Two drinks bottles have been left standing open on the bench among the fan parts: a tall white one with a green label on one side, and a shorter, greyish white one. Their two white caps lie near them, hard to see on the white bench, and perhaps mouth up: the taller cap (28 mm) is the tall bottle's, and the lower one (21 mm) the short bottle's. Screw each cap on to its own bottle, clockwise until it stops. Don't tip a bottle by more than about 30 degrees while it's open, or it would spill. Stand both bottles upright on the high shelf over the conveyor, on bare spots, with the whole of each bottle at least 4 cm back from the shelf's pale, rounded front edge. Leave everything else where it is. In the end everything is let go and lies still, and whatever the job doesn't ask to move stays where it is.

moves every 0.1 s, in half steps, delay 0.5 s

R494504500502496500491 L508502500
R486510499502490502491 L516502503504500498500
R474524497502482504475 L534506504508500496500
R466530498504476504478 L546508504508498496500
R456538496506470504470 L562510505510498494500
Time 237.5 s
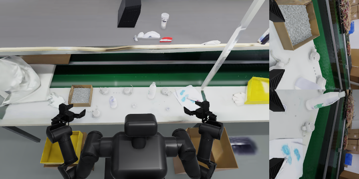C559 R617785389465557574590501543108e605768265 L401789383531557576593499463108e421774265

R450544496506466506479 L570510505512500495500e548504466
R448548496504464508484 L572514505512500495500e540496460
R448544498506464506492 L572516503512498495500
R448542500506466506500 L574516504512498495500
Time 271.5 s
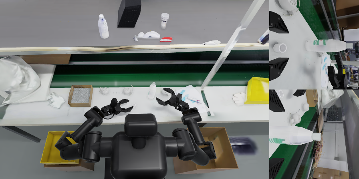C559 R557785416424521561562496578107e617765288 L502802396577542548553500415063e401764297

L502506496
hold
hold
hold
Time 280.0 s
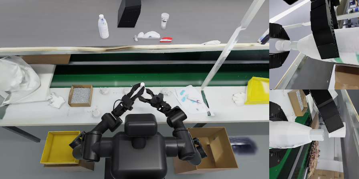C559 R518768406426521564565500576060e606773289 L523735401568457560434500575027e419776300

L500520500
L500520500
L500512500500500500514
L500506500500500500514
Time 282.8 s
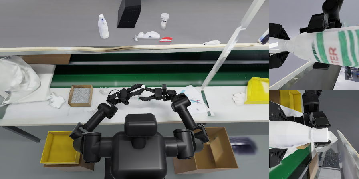C559 R516769401402521507507501600060e611765314 L525741401589457516482500598027e418770317

R502496502500466500490 L498498506500528500490
R502496502500466500490 L498496506500530500490
R502496504500474500490 L500496506500522500490
R500496506500482498490e486460545 L500496506500516500490
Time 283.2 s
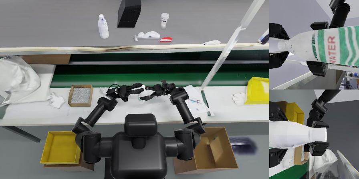C559 R517769399404521481480500598060e606761327 L524741401590457495506500600027e422767326

R500500502500490498490e507466526 L500498502500510500516
R504502504 L502500502500502502516
R500502502500508498490 L500500500498492500514
R500500504500518500490 L500500500500484500506
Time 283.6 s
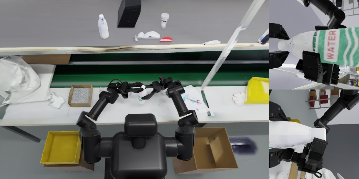C559 R518768398412520457456500590060e598756340 L524741401587458476527500596027e428763336

R502502502498528500490e566504455 L496502496500472500500e454516458
R502502502498536500490e577502444 L496500496500464500500e447520443
R504510496498536498490 L499506488500466500500
R502508496498536500490 L501502488500464498500
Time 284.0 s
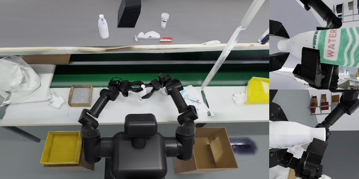C559 R517768398414521453452500588060e598752344 L524741402586458472531500595038e430761338

R504504498498536500490 L498500492500462500500
R504504500498536500490 L498500490500464500500
R502504498498536500490 L498498492500464498500
R502504498498536500490 L498498492500464498500
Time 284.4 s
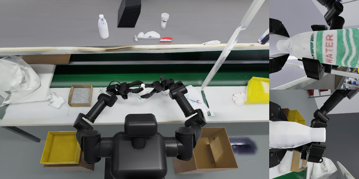C559 R516767401406521474474499596060e609753335 L524741403591458493508500600041e422764330

R502504496498528500490 L498498492500472500494
R502504494498520500490 L498498492500480500494
R502502496498510498490 L498500496500490500460
R500502494e496508490 L498500496500498500463
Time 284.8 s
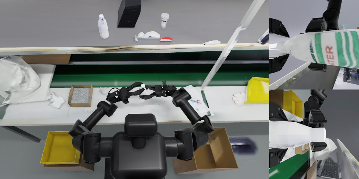C559 R516768403402520502502500600060e619754322 L524741403589458519479500598041e416768318

R502500498500492500490e488510505 L498500498500510500474
R500500496500484502490 L498500498500518500474
R500500500500474500490 L498500502502526500474
R500498498500466500490 L498498502502534500490
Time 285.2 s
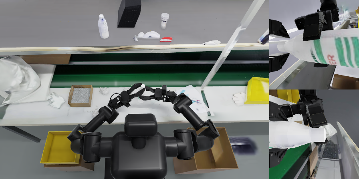C559 R517768403404521521521500598060e624753314 L524741402583458536461500592032e415771312

R502498502502464500490 L498498506500536500490
R502498502502462500490 L498498506500538500490
R502498502500462500490 L498498508500536500490
R502496504500464500490 L498496508502536500490
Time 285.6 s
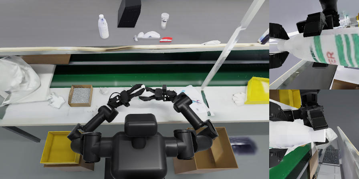C559 R517768401403521512512501599060e622754316 L525741401586458527470500595027e415770314

R498496498500462500490 L502498504500538500490
R498498496500462500490 L502498504500538500490
R498498498500470500490 L502498504500530500490
R496496502500478500490 L502496506498520500490
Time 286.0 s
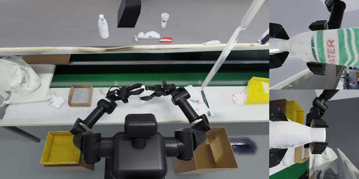C559 R517769399404521484483500599060e614754328 L524741401591458502498500600028e419766324

R496498500502488500490 L502498504498510500535
Re507480512 L502498502500504500535
Re514484507 L502500498500502500530
R506506500 L500500500500500500513
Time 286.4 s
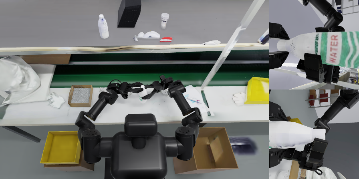C559 R518768398411520458457501591059e603752341 L524741401588458477525499597028e426762335

hold
hold
hold
hold
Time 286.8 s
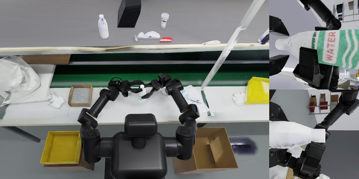C559 R517768398415520452451499587059e598749346 L524741401586457471532500595054e430760340

hold
hold
hold
R512492497500504500490
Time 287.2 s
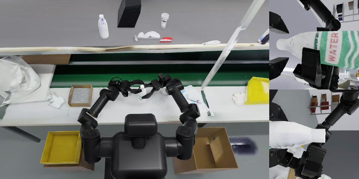C559 R517768398415521452451500587059e599748346 L524741401586457471532500595061e430760340

R522484493500508500490
R545472490500516500490
R557462487500520500490
R570452497500522498490e589466448
R572446511500524498490e578458456
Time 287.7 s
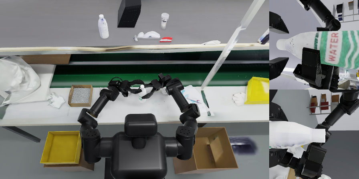C559 R518768398415521452451500587059e601748345 L524741401586457471532500595061e430760340

R575440530500524498490
R572434541500524500490
R570428549502526500490
R572424551502526500490
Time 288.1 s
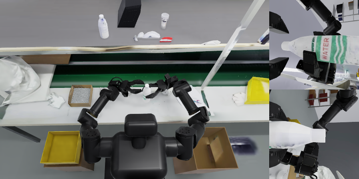C559 R527761397409520463462500593059e613746338 L524741401586457471532500595061e430760340

R572424551502524500490
R572424553502526498490
R572424553502526498490
R574422554504526500490
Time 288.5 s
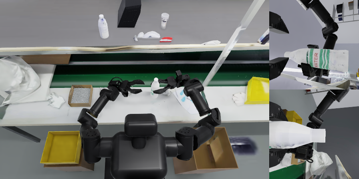C559 R542748404404520480480501598059e625738331 L524741401586457471532500595061e430760340

R574422550502526500490
R574420544502526500490
R577416530504526500490
R579416518502526500490e519472475
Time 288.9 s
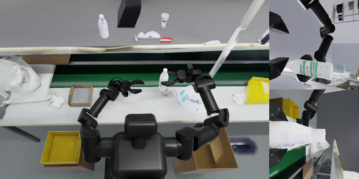C559 R556734414402521498498502600059e631730329 L524741401586457471532500595061e430760340

R582416508502528500490e524470467
R580414500504528500490
R580420496502528498490
R580420498500528500490
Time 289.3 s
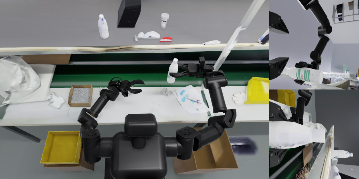C559 R571719424404521516517501599059e634723327 L524741401586457471532500595061e430760340

R580416498502526500490
R582412498502528500490
R578416498502526498490
R572420497504524498490
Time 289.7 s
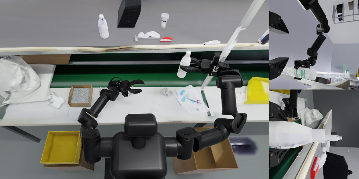C559 R588702426409521535536501593059e639715320 L524741401586457471532500595061e430760340

R550436498504518500490
R534456498504512500490
R514478501
R504494502e498504508
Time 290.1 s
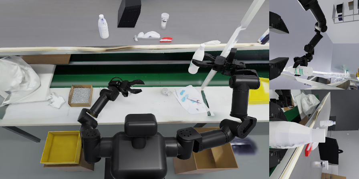C559 R605687426418522553554502584059e641708315 L524741401586457471532500595061e430760340

hold
hold
hold
hold
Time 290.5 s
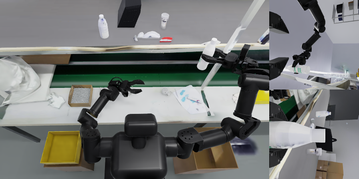C559 R614676425424521562563500577059e641705315 L524741401586457471532500595061e430760340

R498480508500504500490
R495460518500508500490
R488424531502514502490
R486402541502518502490
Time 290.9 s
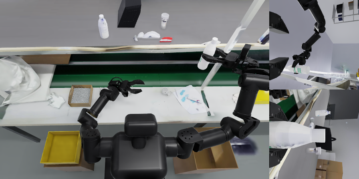C559 R615675425425521562564500577059e641705317 L524741401586457471532500595061e430760340

R478412545504516500490
R478436551504516500490
R481474557502518500490
R479494561502518500490
R477504561500516500490
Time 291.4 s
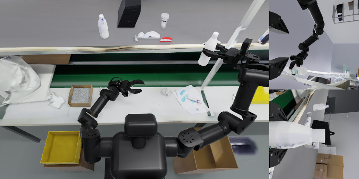C559 R614667431431522569571502571059e637703324 L524741401586457471532500595061e430760340

R475506563500516500490
R479504563500516500490
R479506563500516502490
R479504563500518502490
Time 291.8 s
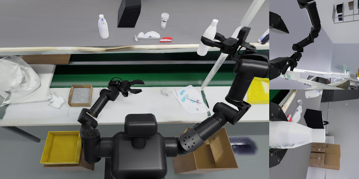C559 R611657443441521578580500560059e631697334 L524741401586457471532500595061e430760340

R479504563500518500490
R479506563500516500490
R479502563500516502490
R479502563500518502490
